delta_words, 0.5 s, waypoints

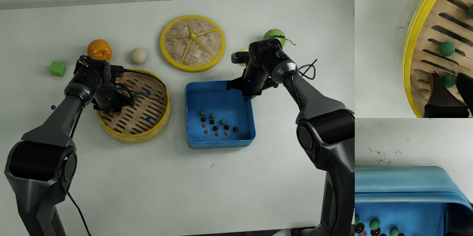R 205 830 381, 1 100 -8, 100 -1 5, 3. L -197 815 332, 0 100 -3, 99 0 -15, 27. Camera 855, -1 94 35, 100 1 0

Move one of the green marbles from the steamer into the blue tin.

R right 0 tipaway 0 close 3 L right 0 tipaway 0 close 19
